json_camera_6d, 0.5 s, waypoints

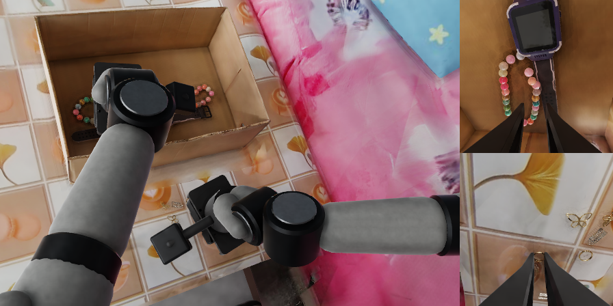R -37 119 641, -32 36 88, -51 -84 16, 11. L -186 -60 624, -37 20 91, 10 98 -17, 22. Camera 629, 32 -36 -88
{"right": {"position": [-0.037, 0.119, 0.641], "rotation": [-0.799, 0.397, -0.452, -0.512, -0.844, 0.162], "gripper": 0.011}, "left": {"position": [-0.186, -0.060, 0.624], "rotation": [0.922, -0.032, 0.386, 0.105, 0.980, -0.168], "gripper": 0.022}}

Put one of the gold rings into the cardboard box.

{"right": {"position": [-0.028, 0.114, 0.625], "rotation": [-0.795, 0.397, -0.458, -0.520, -0.835, 0.179], "gripper": 0.007}, "left": {"position": [-0.179, -0.068, 0.606], "rotation": [0.922, -0.029, 0.386, 0.101, 0.980, -0.169], "gripper": 0.023}}
